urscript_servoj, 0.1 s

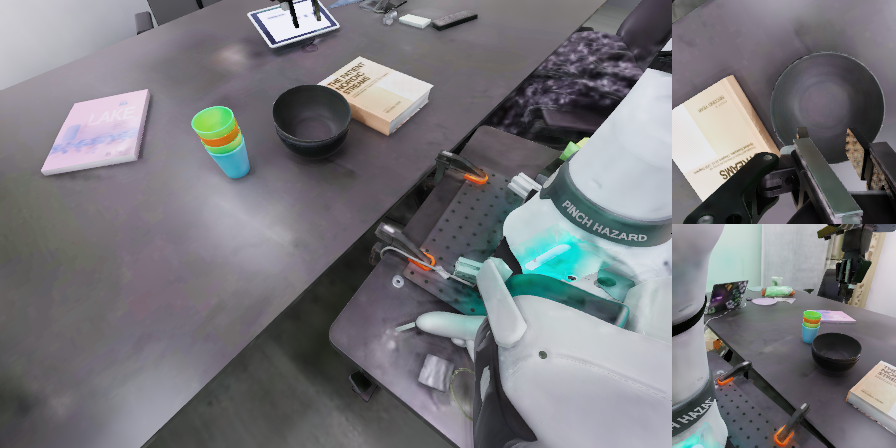R joints -1 -2 2 -128 -4 119 37, 485 3 276, -12 -7 -99, 54 83 -12, 34. Camera 107 370 472, 38 -39 -84, -77 -63 -5
servoj([-0.0120, -0.0318, 0.0436, -2.2333, -0.0725, 2.0785, 0.6433])
rq_move(159)

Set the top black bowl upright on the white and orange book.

servoj([0.0467, 0.1715, 0.0788, -2.1130, -0.1600, 2.2012, 1.0393])
rq_move(165)
